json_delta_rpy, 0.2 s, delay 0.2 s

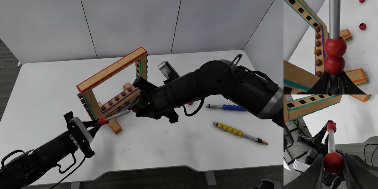R 220 15 292, 12 70 -71, -38 -62 -68, 23. L 241 148 166, 67 -56 -48, -73 -41 -54, 10. Camera -3 8 704, 54 -2 -84, -5 -100 -1

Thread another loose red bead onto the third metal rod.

{"right": {"position": {"x": 0.2, "y": 3.3, "z": -1.2}, "rotation": {"roll": -0.2, "pitch": 0.3, "yaw": 0.2}, "grip": 0.00}, "left": {"grip": 0.00}}
